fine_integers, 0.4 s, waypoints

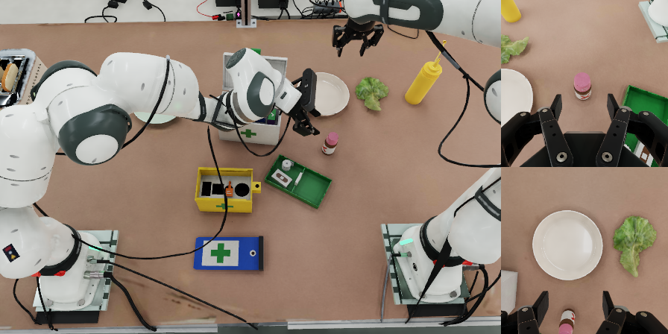R 543 -318 268, 0 0 -100, -1 -100 0, 66. L 355 -210 166, -10 -68 -72, -99 16 -2, 65. Camera -231 7 1070, 44 -1 -90, -3 -100 0
54277,-31752,26773,31387,-115,-25,6614,35489,-21045,16616,16025,-19029,6615,6470

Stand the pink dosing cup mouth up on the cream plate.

53973,-31837,26889,31437,-132,-2,6637,36032,-24280,13657,15697,-18894,6535,6476
